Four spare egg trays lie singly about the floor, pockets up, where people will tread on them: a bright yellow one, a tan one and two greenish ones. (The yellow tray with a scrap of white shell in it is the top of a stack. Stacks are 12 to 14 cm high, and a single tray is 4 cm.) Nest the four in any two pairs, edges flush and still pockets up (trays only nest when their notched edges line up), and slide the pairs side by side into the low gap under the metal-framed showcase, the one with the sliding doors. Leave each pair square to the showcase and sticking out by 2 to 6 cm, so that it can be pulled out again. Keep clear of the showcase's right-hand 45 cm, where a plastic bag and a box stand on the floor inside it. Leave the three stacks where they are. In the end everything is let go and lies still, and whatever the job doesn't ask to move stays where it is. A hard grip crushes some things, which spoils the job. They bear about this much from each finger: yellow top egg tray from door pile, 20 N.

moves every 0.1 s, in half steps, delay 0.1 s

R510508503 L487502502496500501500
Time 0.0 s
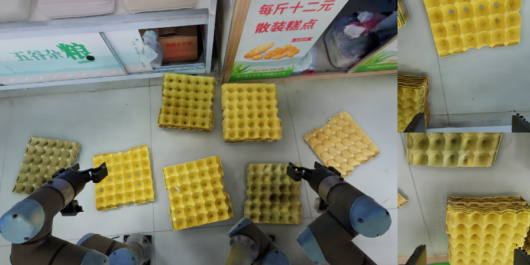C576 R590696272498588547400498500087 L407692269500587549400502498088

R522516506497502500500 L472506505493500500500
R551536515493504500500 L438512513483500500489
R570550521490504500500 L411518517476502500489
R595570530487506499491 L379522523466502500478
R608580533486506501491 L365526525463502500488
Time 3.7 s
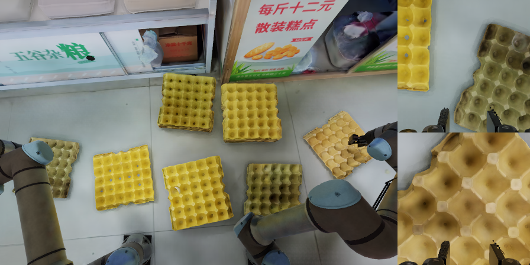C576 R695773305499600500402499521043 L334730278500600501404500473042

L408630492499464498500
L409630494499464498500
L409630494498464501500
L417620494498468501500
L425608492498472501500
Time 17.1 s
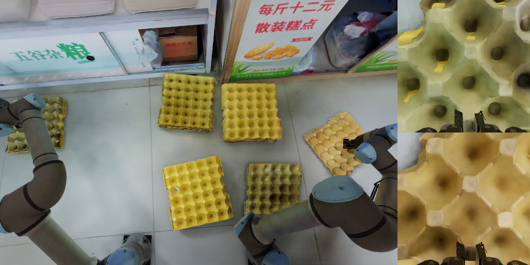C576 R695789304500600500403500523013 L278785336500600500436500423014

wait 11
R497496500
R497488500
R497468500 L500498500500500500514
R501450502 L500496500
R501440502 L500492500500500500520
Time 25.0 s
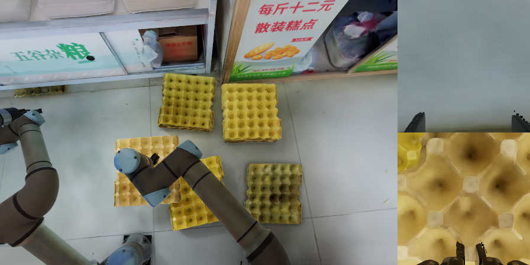C576 R439742270500600500436500423013 L277776346508586550400505507087

R348526494 L551410379502540489500
R355538494 L554410380502540489500
R379564496 L560412381502538489500
R394578497 L562414381502540489500
R427596498 L564416380501540487500
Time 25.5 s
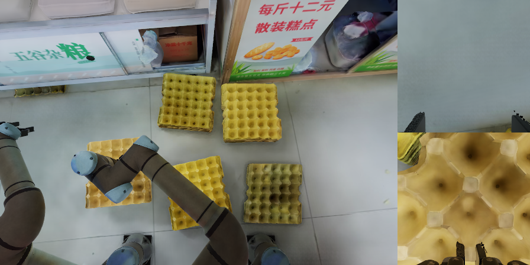C576 R408752269500600500437500423013 L290756318531584545408514538087

R446602500 L565418382499540488500
R473604500 L570420381500540490500
R483604500 L572422381499540491500
R494594499 L574424380497540490500
R497586500 L577428381497540490500
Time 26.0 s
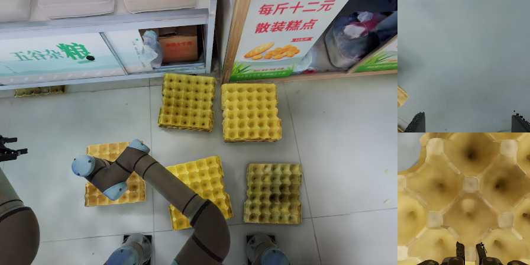C576 R400771269500600500437500423013 L304740294549581532424521562087

R500574497 L580432381497540490500
R502566499 L583434383496540491500
R502554499 L577446395496536491500
R502544499 L569454408497532492500
R502532499500500500529 L550472437499522496500
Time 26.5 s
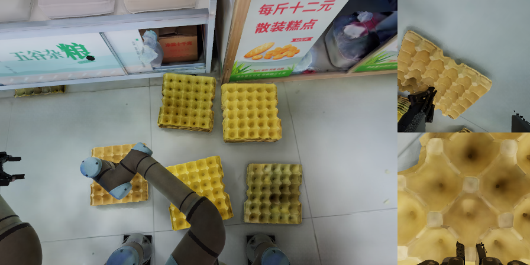C576 R400785269500600500437500423013 L322726268563577513449529581087

R503524498500500500529 L534480455499514498500
R503516498500500500529 L516492481499506498500
R503510500499500498518 L507494493
R503508500499500498505
R502508499
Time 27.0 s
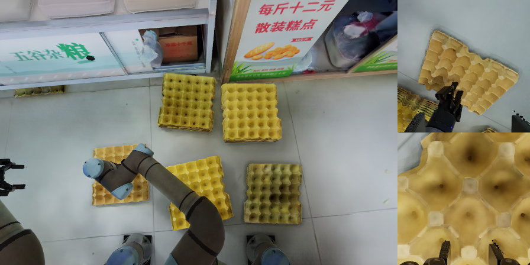C576 R400787269500600500437500423042 L328722260565575507456530585087

R502508499
R503508500
R502508499
R502508499
R502506499
R502504499
R503504500
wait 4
R500488500
R502472499
R507434500
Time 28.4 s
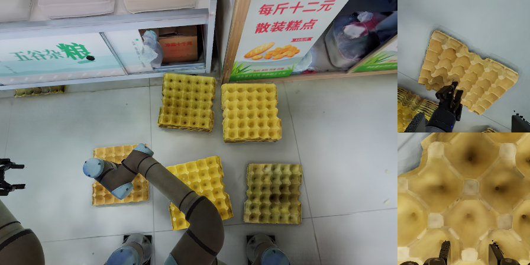C576 R401788269501600500437500423042 L328722260565575507456530585087

R511400502
R532374499
R546366496501502502500
R579378493501504502500
R597396491
